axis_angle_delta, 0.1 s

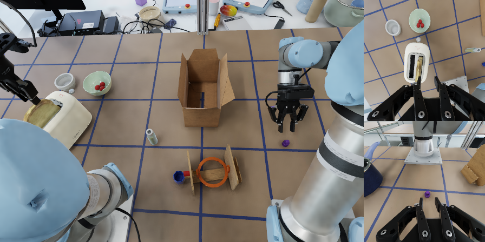R 377 -322 53, -70 -6 -71, -9 100 0, 39. L 348 539 289, -5 2 -100, -28 -96 0, 41. Camera 1 -2 775, 49 10 -87, 6 -100 -8

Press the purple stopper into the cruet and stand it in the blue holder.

right position: 0.0 0.0 0.0; rotation: 0.16 -0.37 0.92 0.1; gripper: 3.9
left position: 0.4 0.9 -0.1; rotation: -0.09 -0.36 -0.93 2.7; gripper: 4.1
